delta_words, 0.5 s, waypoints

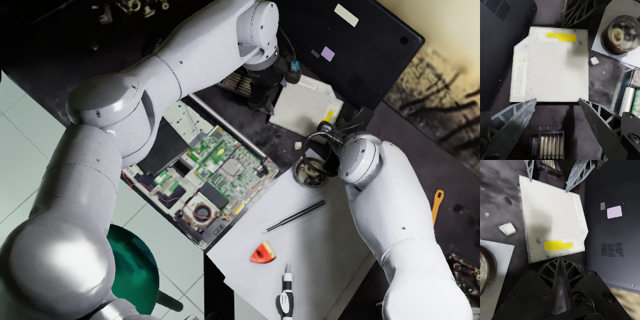R 199 1075 434, -8 77 63, 51 -51 69, 0. L 74 1075 500, 28 95 -13, -38 -1 -92, 68. Camera 1102, 0 95 32, 100 0 0

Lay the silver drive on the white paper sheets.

R left 22 up 16 near 12 tipnear 1 cw 1 tipleft 2 L right 20 up 18 near 22 tipnear 1 cw 1 tipright 2 close 1
